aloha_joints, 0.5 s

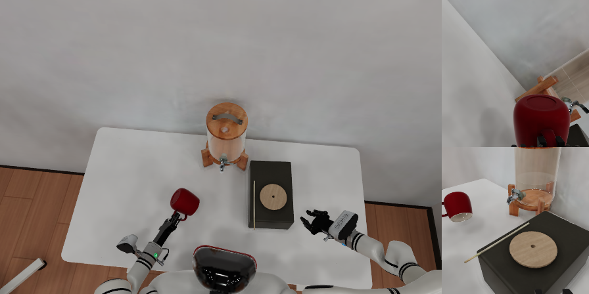R joints 4 39 -152 -93 17 -36 43, 296 -307 186, 53 57 -63, 73 -69 0, 28. L joints 30 -102 129 88 1 24 -71, 307 171 117, 86 -41 -30, -1 -61 80, 15. Camera -12 -7 1361, 44 1 -90, 1 -100 0
[0.519, -1.773, 2.260, 1.541, 0.014, 0.424, -1.236, 0.25, 0.077, 0.677, -2.644, -1.619, 0.294, -0.635, 0.751, 0.47]

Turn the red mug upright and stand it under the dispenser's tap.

[0.421, -1.667, 2.411, 1.555, -0.456, 0.456, -1.948, 0.00, 0.077, 0.677, -2.644, -1.619, 0.294, -0.635, 0.751, 0.47]
